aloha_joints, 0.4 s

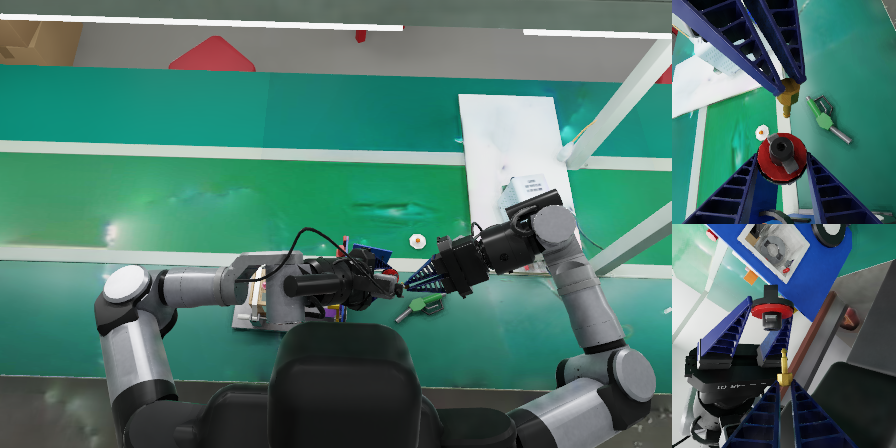R joints -39 -67 20 -87 -134 92 -29, 309 -163 324, -20 85 -50, -71 -47 -52, 11. L joints -65 42 -56 -123 51 56 100, 340 -124 270, 26 -73 -63, -90 6 -44, 41. Camera 30 -11 1227, 41 0 -91, 3 -100 1
[-1.143, 0.731, -0.981, -2.152, 0.892, 0.983, 1.740, 0.40, -0.687, -1.170, 0.351, -1.521, -2.336, 1.598, -0.501, 0.11]

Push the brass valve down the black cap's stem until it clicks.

[-1.143, 0.731, -0.981, -2.152, 0.892, 0.983, 1.740, 0.00, -0.703, -1.130, 0.374, -1.491, -2.330, 1.587, -0.491, 0.00]
